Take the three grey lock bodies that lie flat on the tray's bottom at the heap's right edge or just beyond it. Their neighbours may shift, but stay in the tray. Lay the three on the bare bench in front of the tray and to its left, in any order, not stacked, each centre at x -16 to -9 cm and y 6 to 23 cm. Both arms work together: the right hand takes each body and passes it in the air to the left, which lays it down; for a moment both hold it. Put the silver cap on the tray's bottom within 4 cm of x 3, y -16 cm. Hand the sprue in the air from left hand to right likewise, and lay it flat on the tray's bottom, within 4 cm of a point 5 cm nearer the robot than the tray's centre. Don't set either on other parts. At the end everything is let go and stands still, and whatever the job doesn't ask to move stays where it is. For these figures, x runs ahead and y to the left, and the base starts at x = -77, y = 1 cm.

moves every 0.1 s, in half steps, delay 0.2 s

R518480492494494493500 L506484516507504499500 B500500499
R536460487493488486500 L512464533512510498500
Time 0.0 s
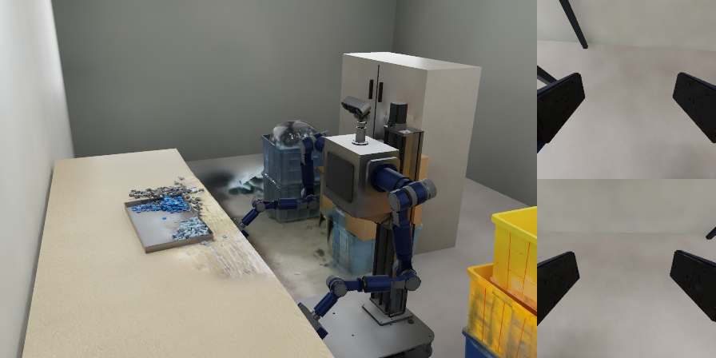C520 R435780766430565470461501592086e554734822 L511783588431567470459498591086e632734635 E500536

R556436480488482478500 L520442556519516497500
R572416472482476471500 L526428572526520494500
R576408469480474470500 L529420577528522494500
R580408468478474469500 L532420580528522494500
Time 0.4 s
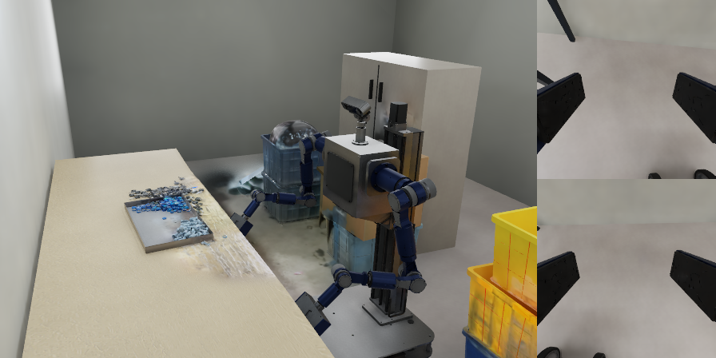C520 R450766761451573452450522584086e548732828 L517770602432573491469482593086e635732627 E500536

R580406468478474469500 L530418580528522494500
R580408470481474468500 L530418580528522494500
R577410471482474471500 L530416580528522494500
R577410471482474471500 L530416580528522494500
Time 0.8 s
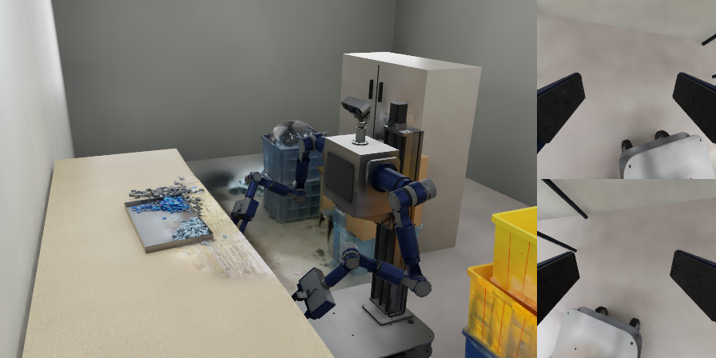C520 R465748754477572434445546570086e538729832 L522754617435575515480465591086e634729617 E500536

R557434478485482479500 L529418575526520496500
R538456486490488487500 L528422574526520496500
R520480493497494492500 L520442556519516497500
R504496500 L513460536512512498500
